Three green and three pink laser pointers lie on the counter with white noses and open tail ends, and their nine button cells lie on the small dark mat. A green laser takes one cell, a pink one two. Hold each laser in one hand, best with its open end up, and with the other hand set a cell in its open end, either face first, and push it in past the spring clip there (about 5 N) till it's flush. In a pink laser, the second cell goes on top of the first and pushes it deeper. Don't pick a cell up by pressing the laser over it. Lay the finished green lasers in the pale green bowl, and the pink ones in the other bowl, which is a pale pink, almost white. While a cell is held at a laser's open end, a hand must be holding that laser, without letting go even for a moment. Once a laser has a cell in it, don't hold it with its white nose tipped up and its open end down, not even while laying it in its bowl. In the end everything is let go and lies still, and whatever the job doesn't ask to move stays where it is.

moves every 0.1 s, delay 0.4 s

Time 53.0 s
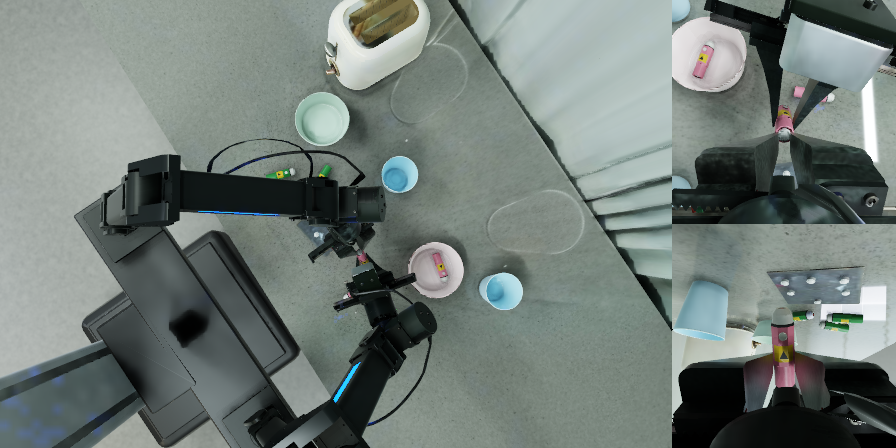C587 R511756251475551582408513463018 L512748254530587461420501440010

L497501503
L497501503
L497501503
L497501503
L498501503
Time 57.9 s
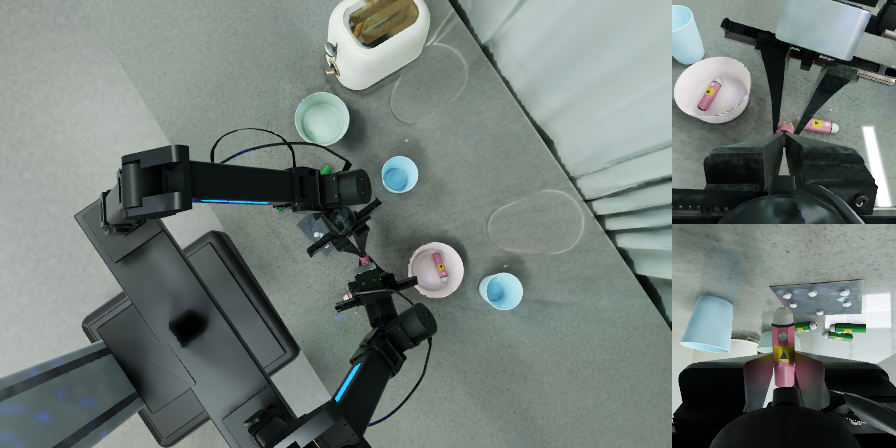C587 R513759249478555581407512466018 L514751253545567442420501439002

R494491505505496501490 L488474512502501503505
R499502499 L490478511501501502505
R504511495494503500490 L484493515504501503500
R507512494494505499490 L476505522507501505500
R507509495495504498490 L466531520512500508500
R506506497497503499490 L460550517514500510500
R503503499 L462558512514501509500
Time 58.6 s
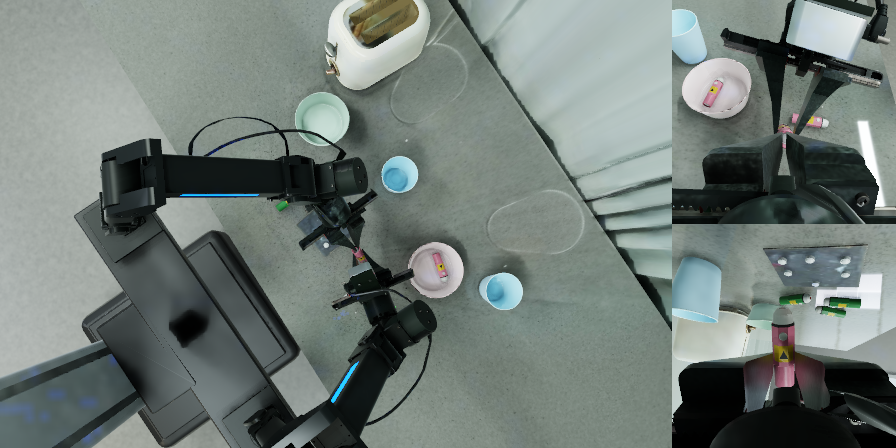C587 R509753252470546584409514460018 L509741257542570443420499440003

R502502499 L468557510513501507500
L476550510509501504500
L481544511506501502500
L489530509503501499500
L493522509
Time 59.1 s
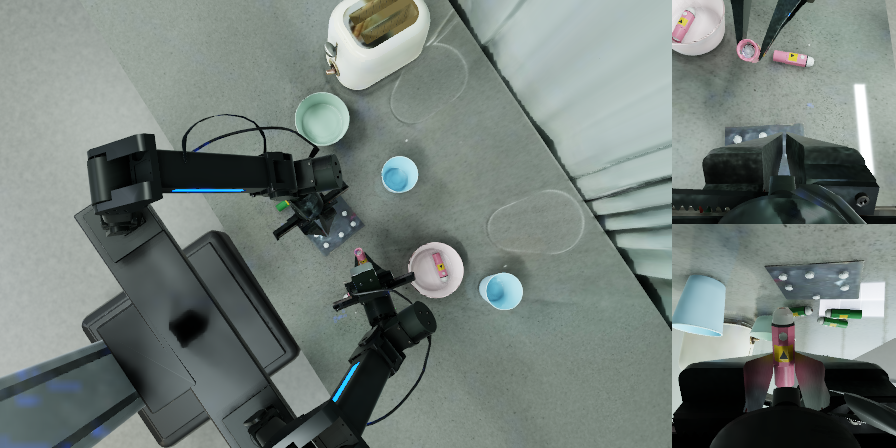C587 R511756251474550583408513463018 L492760264532584457420499440003

L497511505
L497506502
L497504501
L497504501
L497504501
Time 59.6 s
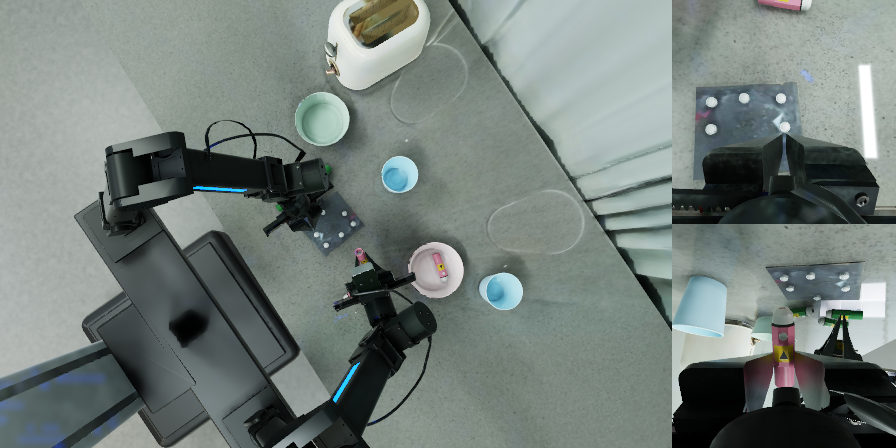C587 R511756251474550583408513463018 L487773267531586460420501440003

L497504501
L497503500
L498502500
hold
hold
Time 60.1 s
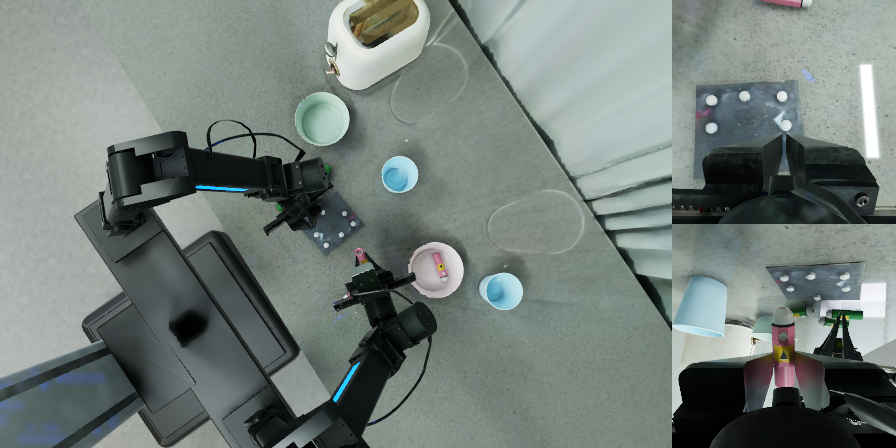C587 R511756251474550583408513463018 L487773267531586460420501440003

hold
L502501497504500503523
L505502493508500506523
L506503491515499511513
L505505492521499516500
L500507497523498518500
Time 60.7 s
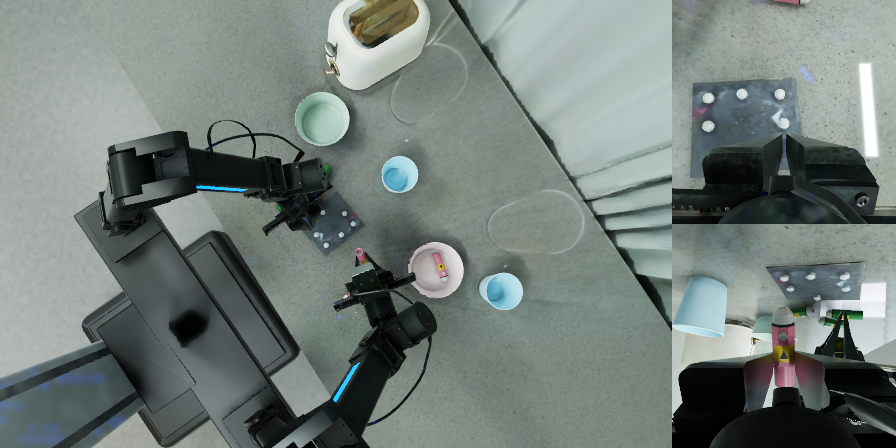C587 R511756251474550583408513463017 L487774267529587462420501441013

L496509502523498517500
L493509505518498514500
L494508505514498511500
L496508504508498507500
L497509503504498503500
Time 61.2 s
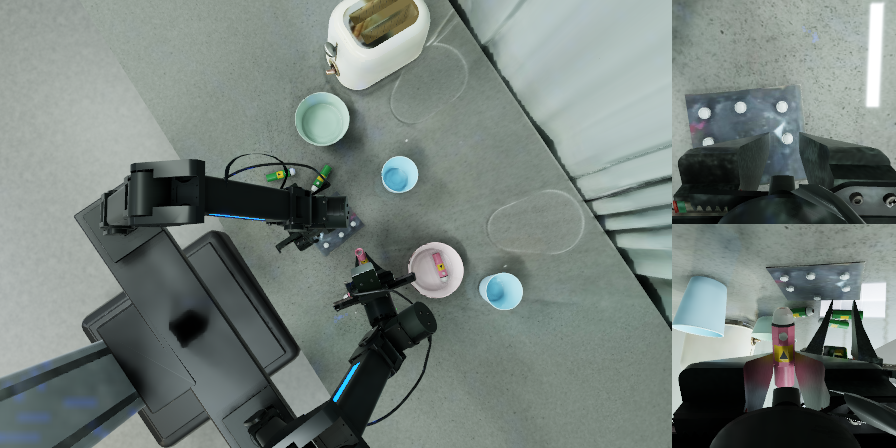C587 R511756251474550583408513463017 L490777262510599490418502442026

L498506501
L499502501
hold
L498501501
hold
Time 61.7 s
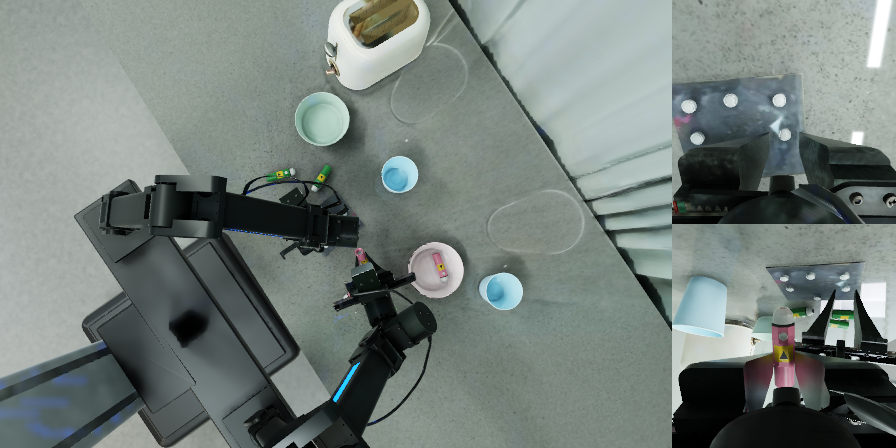C587 R511756251474550583408513463017 L490781263501600502419502442026

hold
hold
hold
hold
hold
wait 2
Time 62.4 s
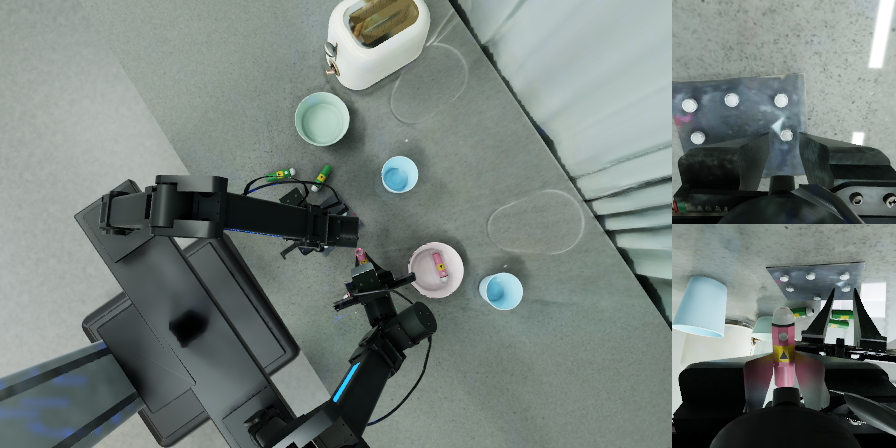C587 R511756251474550583408513463017 L489781264501600502419502441026

L500500500500501500474
L500500500500500500474
L500500500500500500487
L500500500500500500491
L500500500500500500491
L500500500500500500491
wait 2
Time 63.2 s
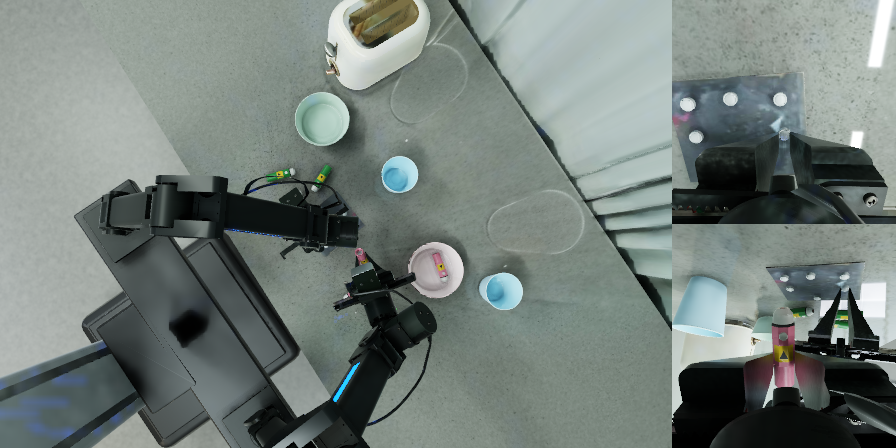C587 R511756251474550583408513463017 L489781264501600502419502441010

L501491500
L502483500
L509467499494500496491
L515456499489500491491
L523447498482500487491
L529443497478501485491
L531446494477502484491
L530452491479502484491
L527464486483502488491
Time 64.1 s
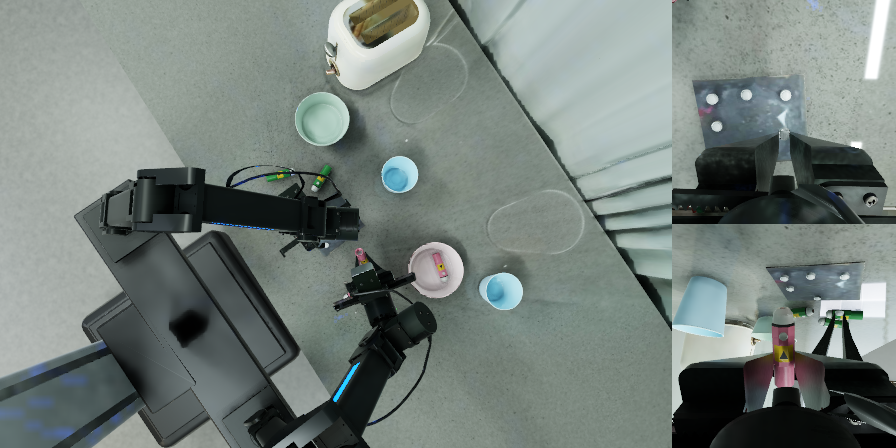C587 R511756251474550583408513463017 L492769264506600494420502440010

L527472483486501490491
L521483484492501494491
L516492485496500497491
L509496490
L505496495
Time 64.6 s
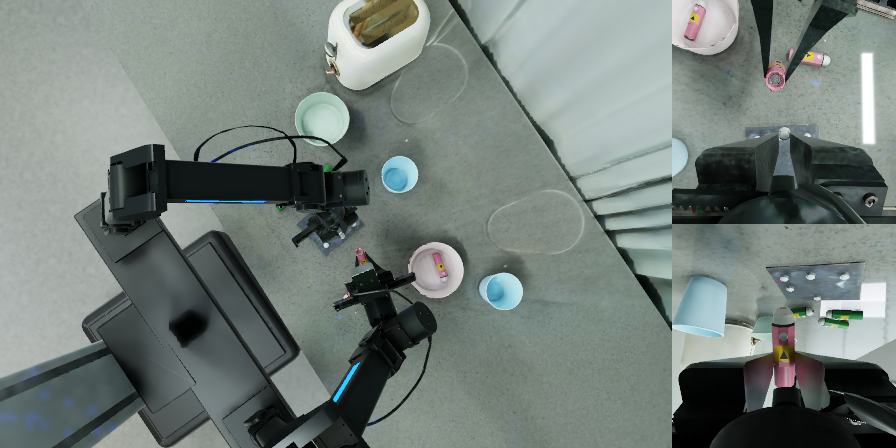C587 R511756251474550583408513463017 L505747261527589464420500440010

L505496499
L505496500
L505496500
L505496500
L504496500
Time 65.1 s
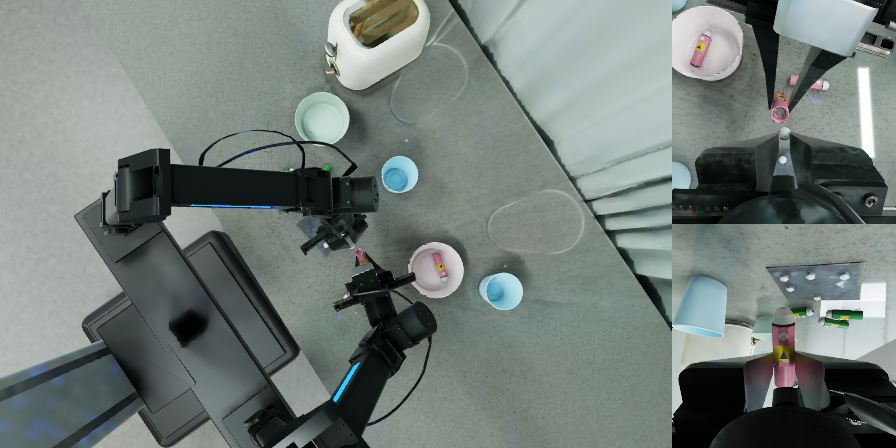C587 R511756251474550583408513463017 L508747258528588461420499440010

L502498500
hold
hold
hold
hold
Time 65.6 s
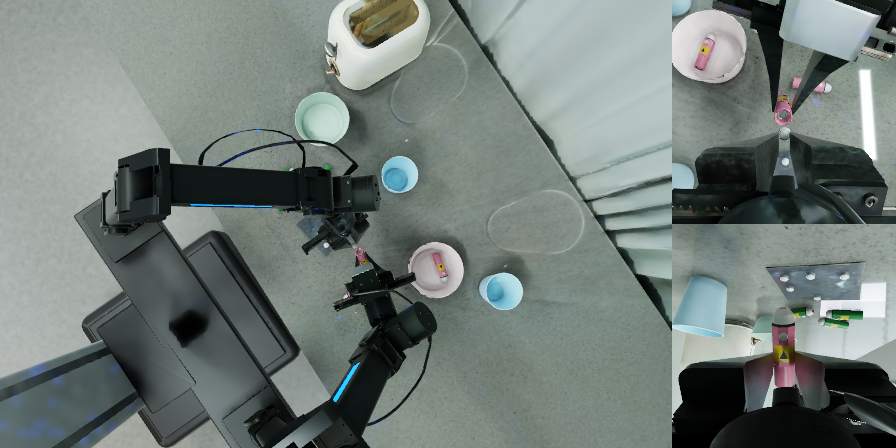C587 R511756251474550583408513463017 L509746258529587461420500440010

L502499495
L504499489
L504502491
L502505495
L501507500
L500508501
L499507500
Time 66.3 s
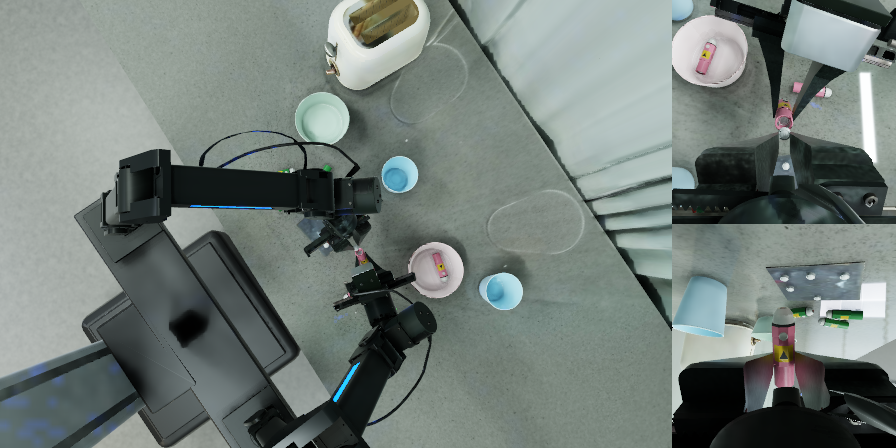C587 R511756251474550583408513463017 L510745255529587460420500441010

L500504499
L501503498
L501503497
R499498501 L501502497
R499498501 L501502496
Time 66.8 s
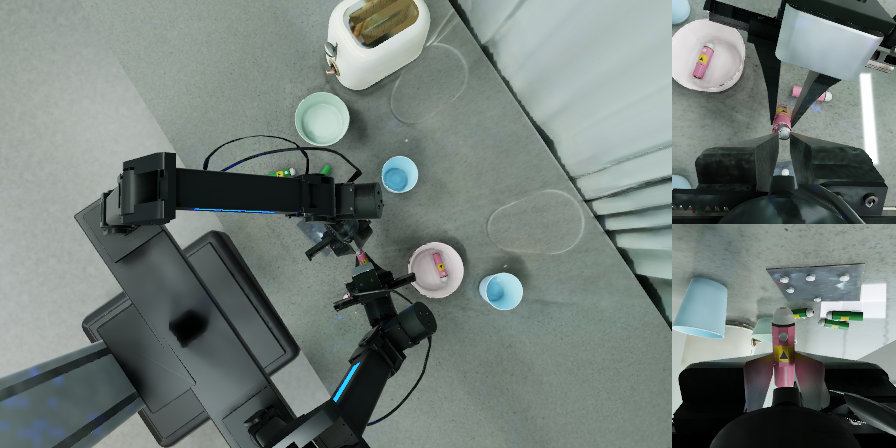C587 R511756251474550583408513463017 L511747255530587460420500440010

R499498501 L501502497
L500502498
L500501498
L500501498
L500502498
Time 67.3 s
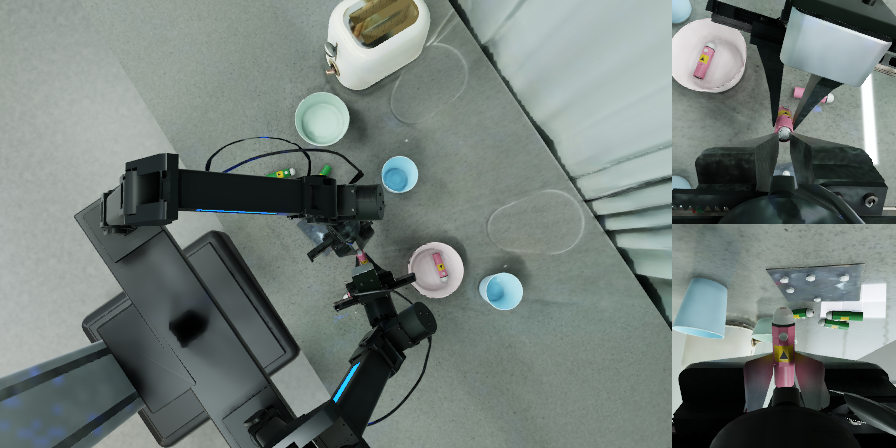C587 R511756251474550583408513463017 L511747254530587461420500440010

L500501498
hold
R499498501
R499498501
R499498501
R499499501
